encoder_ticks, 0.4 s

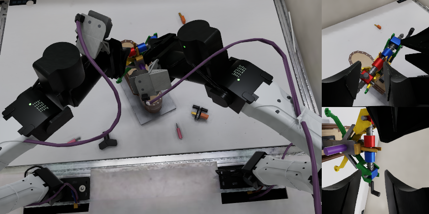R joints 43 74 69 -22 -12 -79, 304 -25 287, 50 74 -45, 49 19 85, 41. L joints -44 68 61 -5 -13 -4, 311 54 303, 84 -49 -21, -50 -86 1, 40. Camera -30 -28 804, 33 -1 -94, -7 -100 -1
2533,2889,2831,1795,1916,1153,41,1550,2824,2739,1988,1896,2006,40

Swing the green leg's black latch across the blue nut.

2533,2889,2831,1795,1916,1153,41,1537,2753,2752,1921,1878,2002,57
